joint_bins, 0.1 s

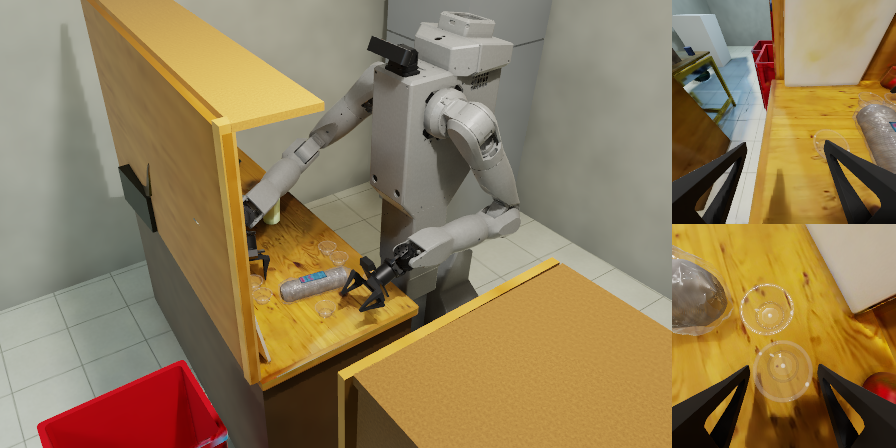R joints -29 -33 44 84 0 -39 54, 613 -88 34, 18 50 -85, 94 -34 0, 81. L joints -31 4 3 -125 4 26 1, 442 248 104, 92 -1 -38, -1 -100 0, 90. Camera 1227 1330 1292, -46 -69 -56, -83 56 0

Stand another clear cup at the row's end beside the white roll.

128 128 128 128 128 128 128 235 128 128 128 128 128 128 128 253
